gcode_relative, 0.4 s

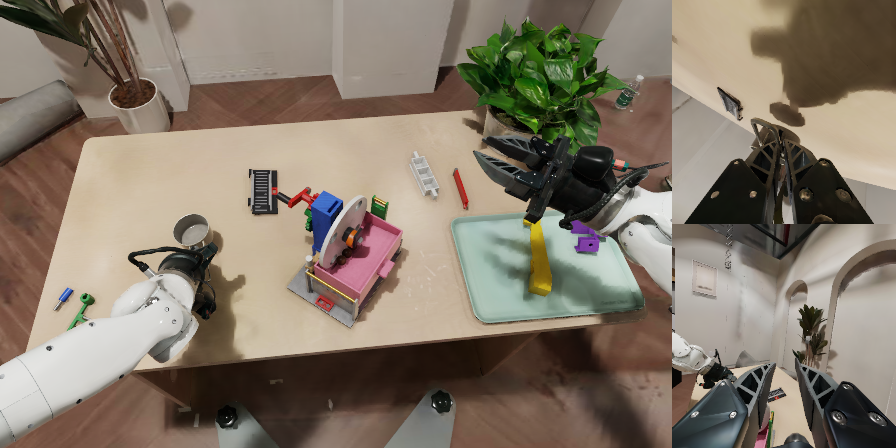R 492 -221 342, 50 86 10, 86 -51 8, 23. L 505 276 68, 77 6 -63, -42 79 -44, 3. Camera 83 16 816, 53 -2 -85, -5 -100 0

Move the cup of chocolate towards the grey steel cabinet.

T1 G91 G1 X0.0 Y0.0 Z0.0 A0.0 B0.0 C0.0 S23.6
T2 G91 G1 X1.8 Y1.1 Z-12.3 A1.4 B-0.6 C0.5 S0.0
